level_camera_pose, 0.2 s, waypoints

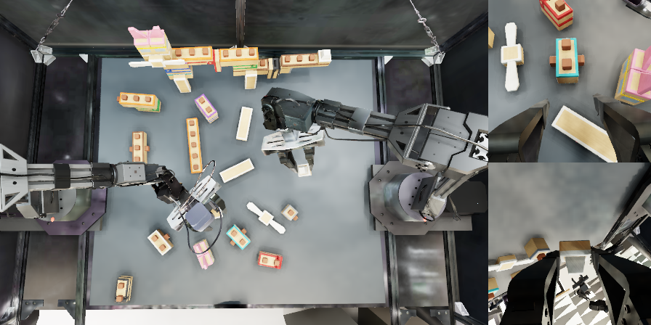R 166 752 72, 43 71 -55, 88 -47 8, 30. L -59 790 -59, 58 63 -51, -67 2 -74, 48. Camera 850, 2 99 11, 100 -2 0
R542688268543571445588453508030 L485698235558563449433502426048

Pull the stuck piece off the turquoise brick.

R547689273543573447589457514000 L481696237559563449434501424050
